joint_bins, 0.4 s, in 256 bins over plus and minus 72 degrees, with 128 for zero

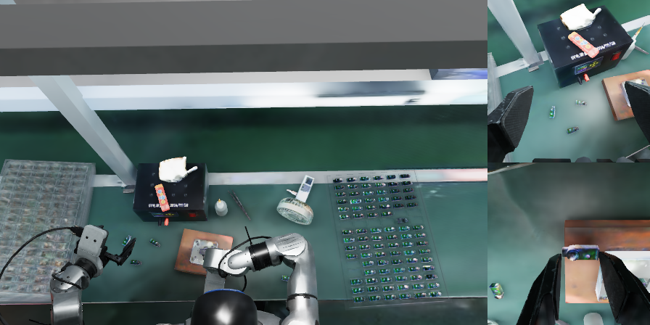R joints -83 -18 82 -17 -14 26 83, 178 41 47, 1 0 -100, 18 98 0, 32. L joints 22 82 78 -23 -69 81 -40, 235 281 237, 75 -30 -58, -38 -93 -1, 82. Camera 37 -34 1119, 40 1 -92, -1 -100 -1

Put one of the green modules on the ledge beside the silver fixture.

128 128 129 128 129 129 127 83 128 128 128 128 128 128 128 255
